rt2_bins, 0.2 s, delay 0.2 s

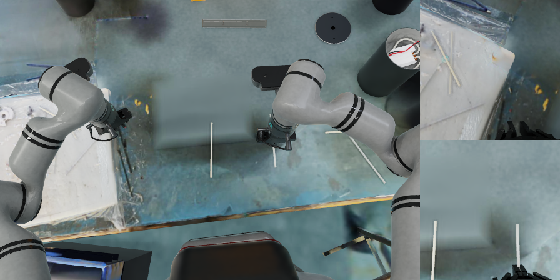R 325 -148 47, -2 0 -100, -5 -100 0, 3. L 410 231 59, 13 7 -99, 43 -90 -1, 15. Camera 148 -18 840, 24 3 -97, -10 -99 -6

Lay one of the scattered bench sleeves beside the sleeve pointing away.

0 128 144 127 128 130 126 255 136 150 126 129 125 141 196
